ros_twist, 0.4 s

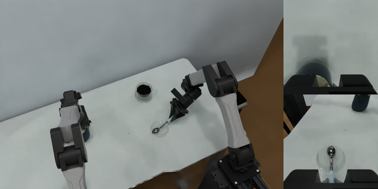R 373 -240 33, -10 85 -51, 99 10 -1, 12. L 501 160 66, 33 -20 -92, -12 -98 17, 10. Camera -173 213 1175, 53 -27 -80, -46 -89 0

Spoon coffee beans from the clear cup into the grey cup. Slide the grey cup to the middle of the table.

right_twist: {linear: {x: 0.012, y: -0.023, z: 0.044}, angular: {x: -0.03, y: -0.06, z: -0.02}}
right_gripper: {position: 0.000}
left_twist: {linear: {x: 0.000, y: -0.004, z: 0.048}, angular: {x: -0.01, y: 0.00, z: 0.00}}
left_gripper: {position: 0.000}
